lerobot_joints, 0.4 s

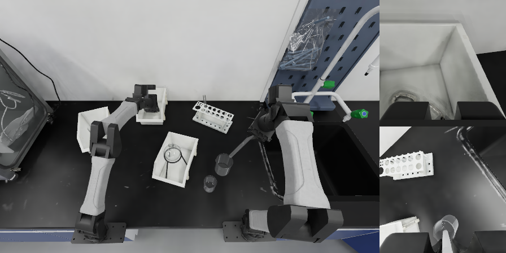R joints -7 77 90 -73 -4 30, 277 -294 256, 50 1 -87, -50 -81 -30, 12. L joints -12 148 130 -23 12 -6, 626 125 41, 68 -35 -65, -28 -93 22, 5. Camera -112 -64 812, 62 0 -78, -1 -100 0
{"right_j1.pos": -7.0, "right_j2.pos": 77.3, "right_j3.pos": 90.2, "right_j4.pos": -73.0, "right_j5.pos": -3.7, "right_j6.pos": 29.6, "right_grip.pos": 16, "left_j1.pos": -11.6, "left_j2.pos": 148.4, "left_j3.pos": 130.2, "left_j4.pos": -23.0, "left_j5.pos": 12.3, "left_j6.pos": -6.2, "left_grip.pos": 7}

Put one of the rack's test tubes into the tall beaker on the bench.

{"right_j1.pos": -5.7, "right_j2.pos": 75.4, "right_j3.pos": 84.3, "right_j4.pos": -68.6, "right_j5.pos": -2.8, "right_j6.pos": 30.8, "right_grip.pos": 0, "left_j1.pos": -11.3, "left_j2.pos": 147.8, "left_j3.pos": 129.6, "left_j4.pos": -21.7, "left_j5.pos": 13.6, "left_j6.pos": -6.1, "left_grip.pos": 25}
